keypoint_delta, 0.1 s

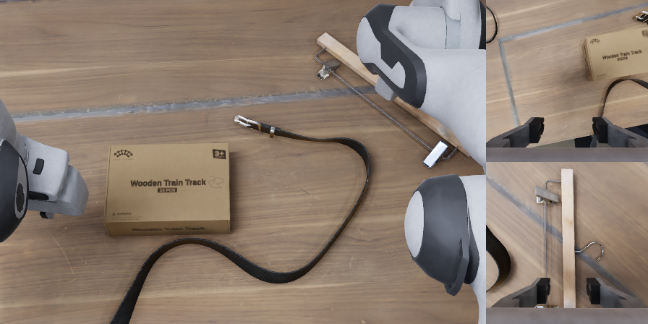R 298 1059 729, 0 100 -1, 71 1 71, 43. L -309 942 426, -1 100 0, 99 1 -14, 58. Camera 1149, 0 88 47, 100 0 0

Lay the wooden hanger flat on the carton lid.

R500500500497500497503500503 L497493493507498497499500499
